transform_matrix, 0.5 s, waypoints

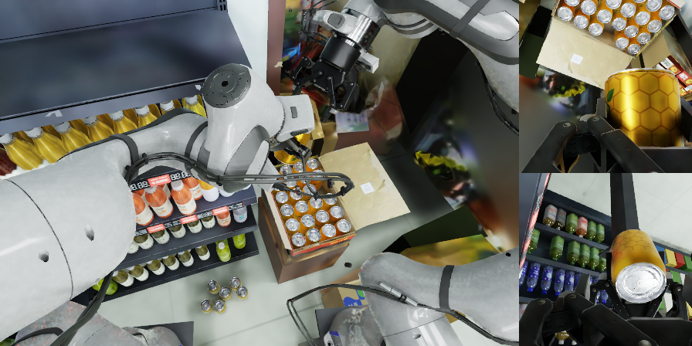R 447 -155 -59, -43 50 -76, -76 -64 1, 89. L 397 -115 -125, 35 -38 -86, 74 68 0, 66. Camera -21 -4 410, 55 -5 -84, -8 -100 0
right matrix: 0.484 -0.765 -0.426 0.447 -0.582 -0.645 0.496 -0.155 -0.653 0.008 -0.757 -0.059; gripper: 0.089
left matrix: -0.580 0.737 0.347 0.397 0.631 0.676 -0.381 -0.115 -0.515 -0.002 -0.857 -0.125; gripper: 0.066

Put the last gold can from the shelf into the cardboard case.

right matrix: 0.489 -0.742 -0.458 0.434 -0.538 -0.670 0.511 -0.154 -0.686 -0.003 -0.728 -0.047
left matrix: -0.572 0.740 0.354 0.400 0.628 0.673 -0.391 -0.114 -0.528 -0.001 -0.850 -0.114; gripper: 0.026
